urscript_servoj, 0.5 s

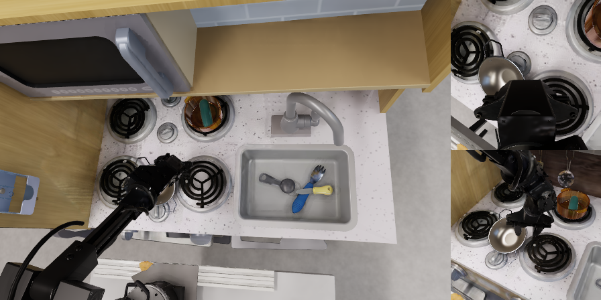R joints -10 8 42 32 39 -65, 265 1 121, 16 29 -94, 50 -85 -18, 30. Camera 151 -249 767, 25 19 -95, 6 -98 -18
servoj([-0.1742, 0.1359, 0.7313, 0.5643, 0.6723, -1.1325])
rq_move(118)

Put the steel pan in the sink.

servoj([-0.1667, 0.1770, 0.7495, 0.6022, 0.6233, -1.1729])
rq_move(255)
